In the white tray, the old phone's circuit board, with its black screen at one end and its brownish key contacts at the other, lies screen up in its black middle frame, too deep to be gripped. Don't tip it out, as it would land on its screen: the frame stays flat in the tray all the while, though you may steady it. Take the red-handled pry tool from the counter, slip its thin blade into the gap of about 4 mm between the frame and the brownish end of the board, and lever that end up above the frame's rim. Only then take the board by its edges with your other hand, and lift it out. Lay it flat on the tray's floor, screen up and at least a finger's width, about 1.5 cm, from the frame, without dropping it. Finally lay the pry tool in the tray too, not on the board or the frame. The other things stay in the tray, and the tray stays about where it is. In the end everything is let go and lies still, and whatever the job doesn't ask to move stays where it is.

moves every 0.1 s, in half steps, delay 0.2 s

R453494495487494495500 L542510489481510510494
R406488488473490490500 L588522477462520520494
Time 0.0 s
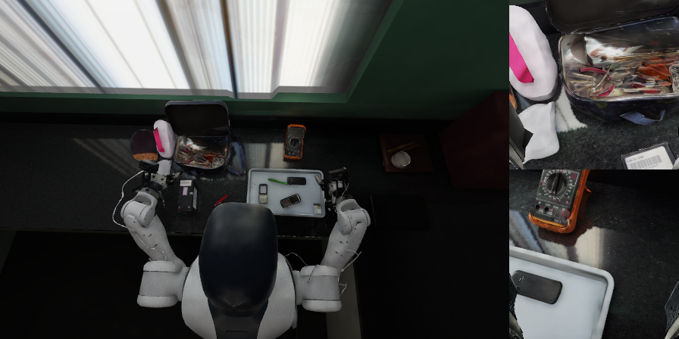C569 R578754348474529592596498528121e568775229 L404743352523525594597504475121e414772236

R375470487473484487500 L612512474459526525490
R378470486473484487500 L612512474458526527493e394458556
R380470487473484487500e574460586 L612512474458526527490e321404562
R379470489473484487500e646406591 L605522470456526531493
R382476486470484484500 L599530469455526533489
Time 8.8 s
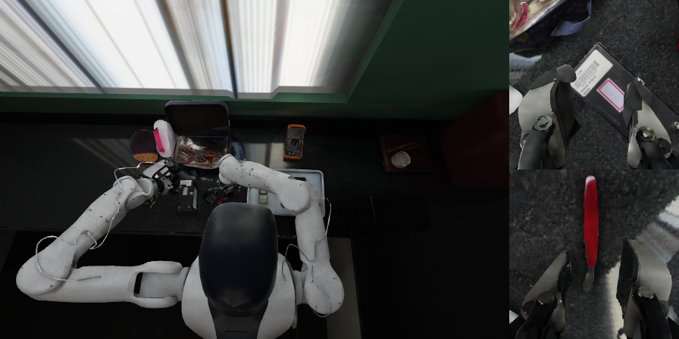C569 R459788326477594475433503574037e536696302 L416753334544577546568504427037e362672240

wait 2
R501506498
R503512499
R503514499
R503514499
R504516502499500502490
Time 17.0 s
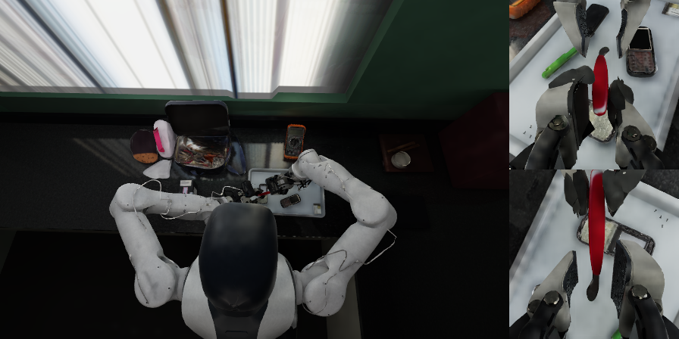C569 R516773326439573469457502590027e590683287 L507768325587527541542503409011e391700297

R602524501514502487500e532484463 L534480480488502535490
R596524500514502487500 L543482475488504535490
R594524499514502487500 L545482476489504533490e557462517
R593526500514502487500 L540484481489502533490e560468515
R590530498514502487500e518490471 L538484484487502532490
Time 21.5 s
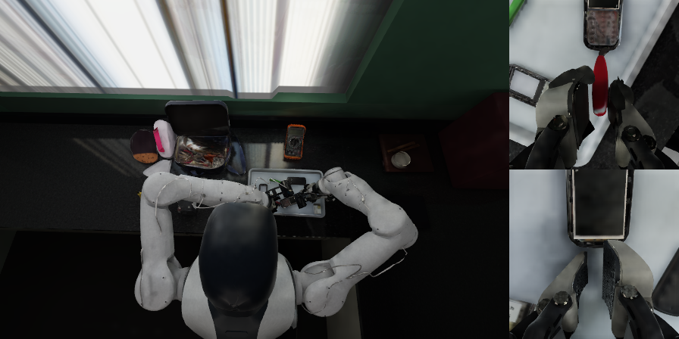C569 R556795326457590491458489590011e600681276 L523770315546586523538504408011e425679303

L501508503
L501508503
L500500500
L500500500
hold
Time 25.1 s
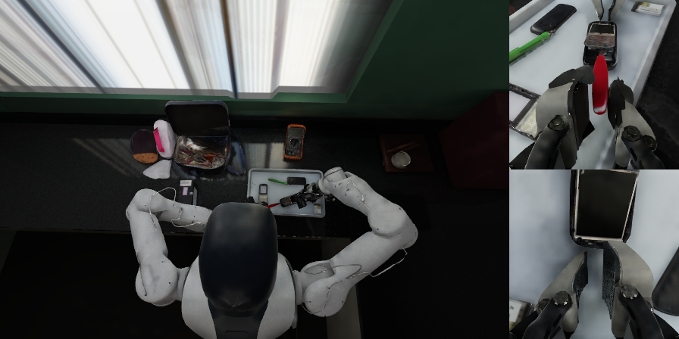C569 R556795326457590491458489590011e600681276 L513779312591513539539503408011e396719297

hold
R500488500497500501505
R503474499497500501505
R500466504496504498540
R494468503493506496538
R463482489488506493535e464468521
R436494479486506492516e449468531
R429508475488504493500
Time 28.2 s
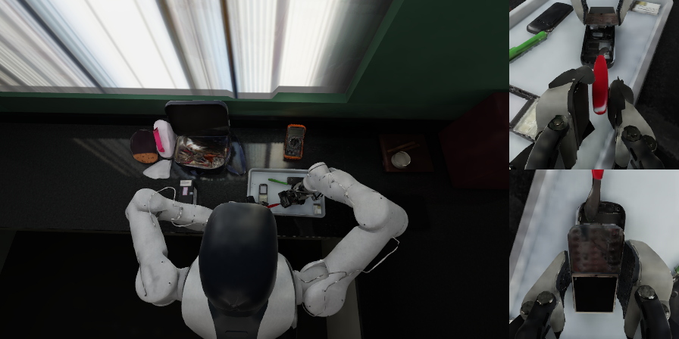C569 R542785321463590480457503590039e587670281 L514779313592515537537502407011e396717297

R573504528519434485490 L513494548500508509490
R572512527518430484490 L513492548501508507490
R571522525518432484490 L511492547501506507490e508488507
R570528522518436484490 L511494547500506509490e509490505
R558530515513448489490 L511492547500508509490
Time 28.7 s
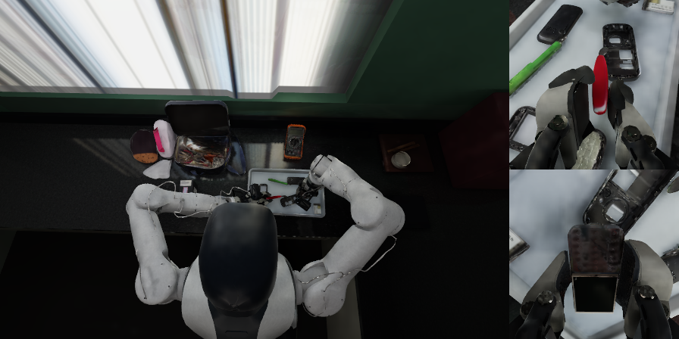C569 R557785327484596479418498557039e584668282 L517778323593522530530502405011e399711300

R545530513509458491490 L512492550500508509490
R524520506506478494490 L507494533502504505490
R508508502 L503496515
hold
hold
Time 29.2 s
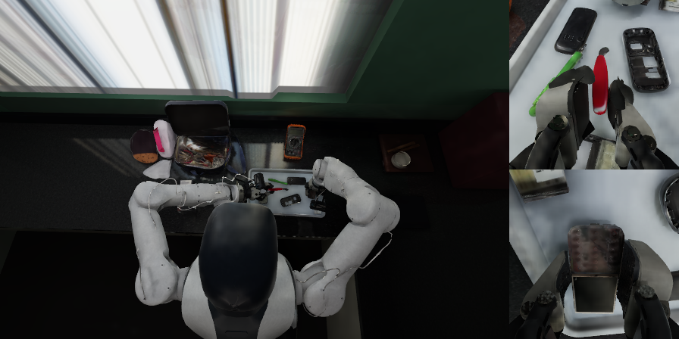C569 R569791332500599487402503518038e582670285 L519777333593528524524503403011e402708302

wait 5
R500506500
R500512500
R500514500
R499508502
R498508504
R498510504
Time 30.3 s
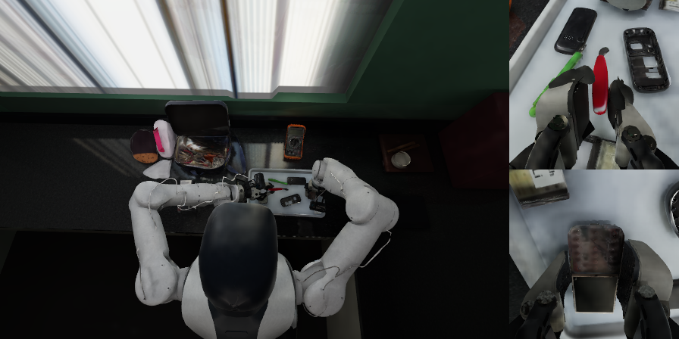C569 R569793332501599487402503518038e582671285 L519777333593528524524504403011e402708302

R498508504
R498506504
R498504504
R500500500
hold
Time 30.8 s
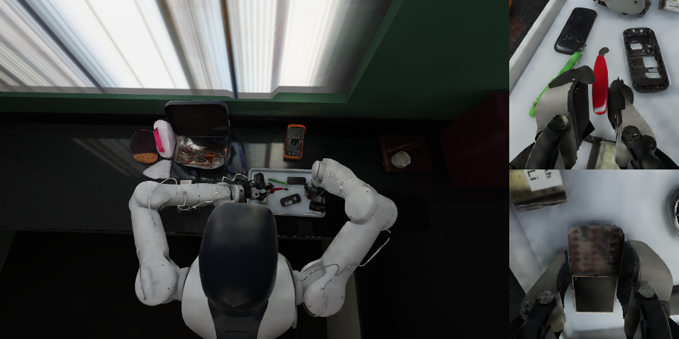C569 R569795332501599487402503518038e581672286 L519777333593528524524504403011e402708302

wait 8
R500500500500500500514
R500500500500500500510
R500492500500500500507 L516506504
R502482501 L533514506
R501456498 L540518506
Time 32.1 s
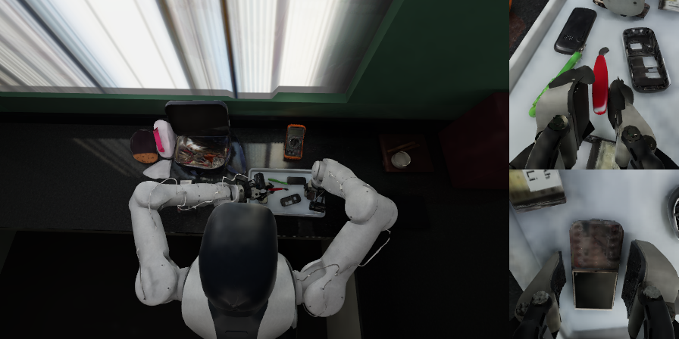C569 R569795332500599487402503518047e582671286 L520777333593528524524504403011e403708302

R502434496 L540518506
R504422484 L533520506497500505490
R509422471 L526522503497500510490
R512436457 L509522500496500520508
R513450450 L496522498494500533500e511478506
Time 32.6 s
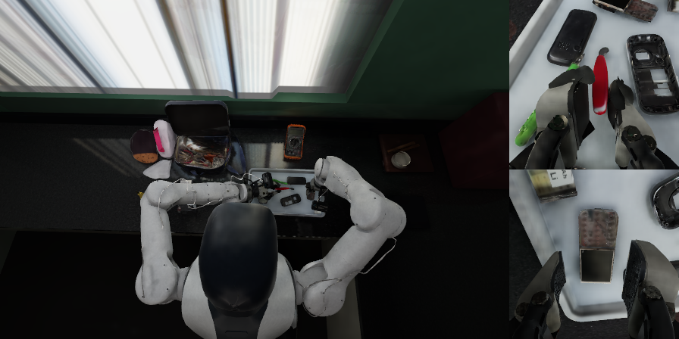C569 R569782329500599487402503518047e582664279 L528782335592531524524504403011e411711304

R510468453 L493522496492502539500e513470505
R508478461 L498514495491502538500
R506490481 L498510495492502536500
R505494496e510502490 L498508499494500533500
R504498502 L502502501497500519500
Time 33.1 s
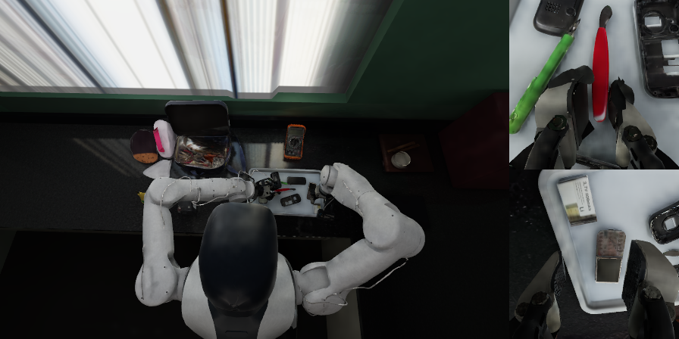C569 R571774318500599487402502518047e586656268 L527788335577560520523504403012e416706306

L504498500
hold
R499496502
hold
hold
hold
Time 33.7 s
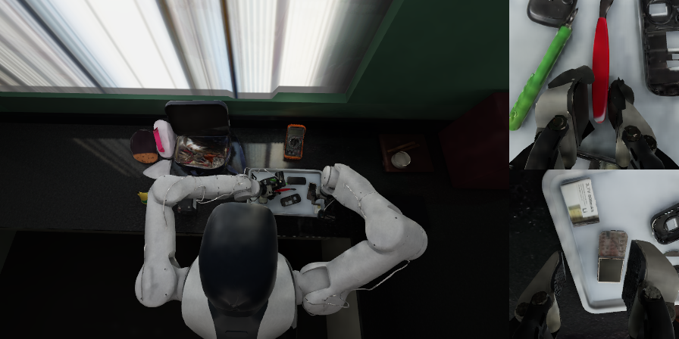C569 R572773318500599487402503518047e587656267 L527789335570569519523504403012e420702306

hold
L500498500500500500514
L500498500500500500511
L500500500500500500507
hold
hold
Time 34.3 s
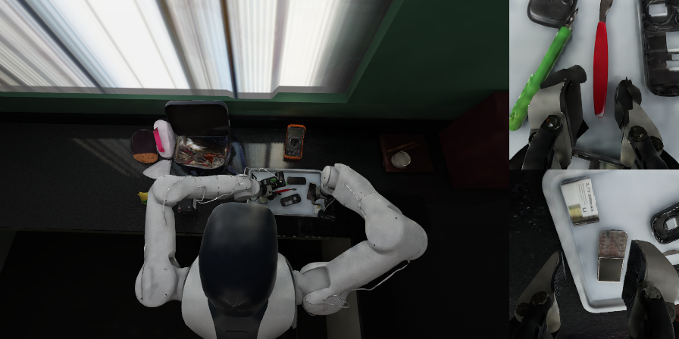C569 R572773318500599487402503518047e587656267 L528789335570569519523504403022e420702306

hold
L500492500
L500484500
L497454501503500490500
L495428502504500484500
L490408501506500476500
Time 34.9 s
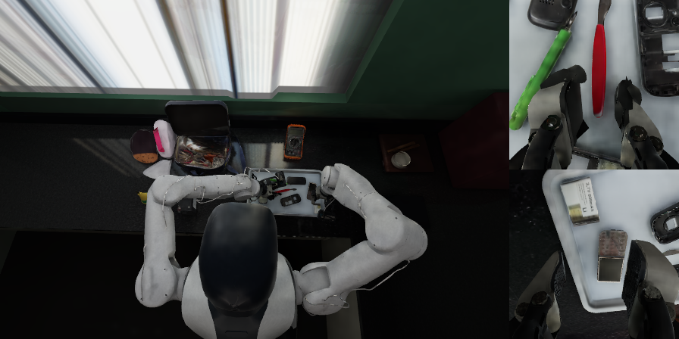C569 R572773318500599487402503518047e587656267 L528788334570569519522504403022e420701306

L491398500508500468500e425496482
L492400498506500467500e426506481
L496400498503500470500
L499440497502500483500
L500478500
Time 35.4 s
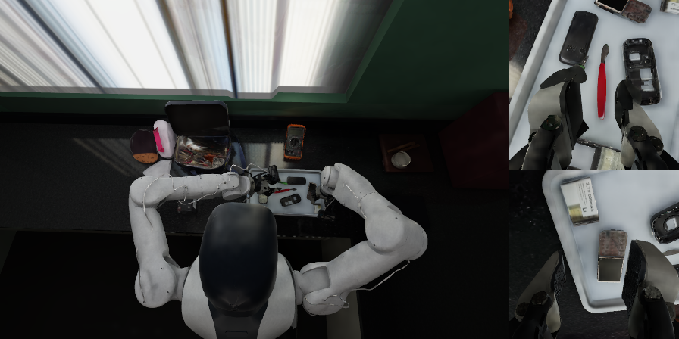C569 R572773318500599487402503518047e587656267 L526766334583551522523505403022e406698303

hold
hold
hold
hold
hold
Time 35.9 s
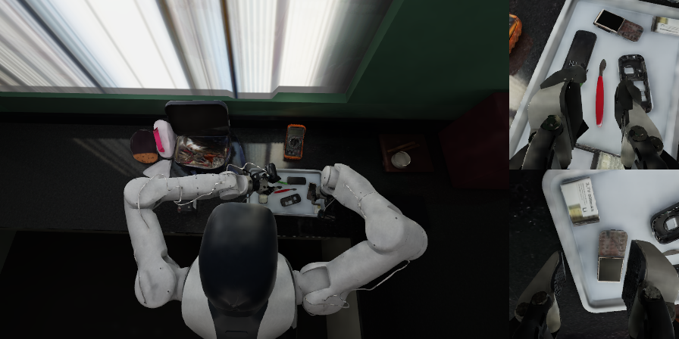C569 R572773318500599487402503518047e587656267 L526758334587544523523504403022e402697302

hold
hold
hold
hold
hold
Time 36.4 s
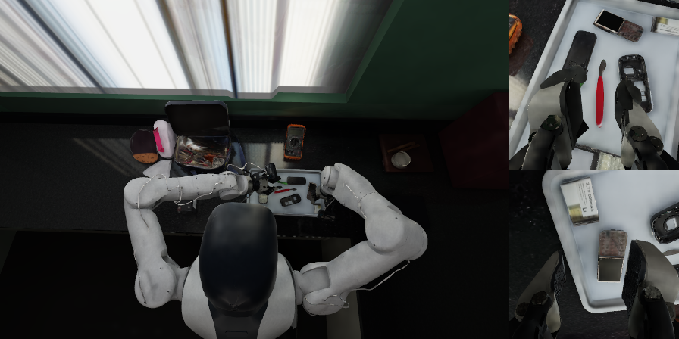C569 R572773318500599487402503518047e587656267 L526758334587544523523504403022e402697302

hold
hold
hold
hold
hold
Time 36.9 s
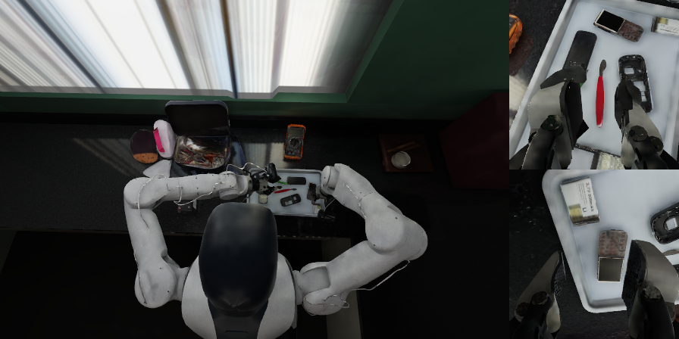C569 R572773318500599487402503518047e587656267 L526758334587544523523504403022e402697302

done
